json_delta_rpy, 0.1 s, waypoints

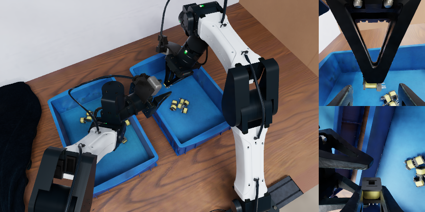R 418 -247 173, 7 49 -87, 22 -86 -47, 14. L 415 -222 155, 17 -98 -14, -98 -15 -16, 45. Camera -16 12 834, 47 -24 -85, -46 -89 0

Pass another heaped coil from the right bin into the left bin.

{"right": {"position": {"x": -0.6, "y": 0.1, "z": 0.3}, "rotation": {"roll": -0.2, "pitch": -0.2, "yaw": 0.2}, "grip": 0.09}, "left": {"position": {"x": 5.5, "y": -9.0, "z": -4.1}, "rotation": {"roll": 0.2, "pitch": 0.2, "yaw": 1.1}}}
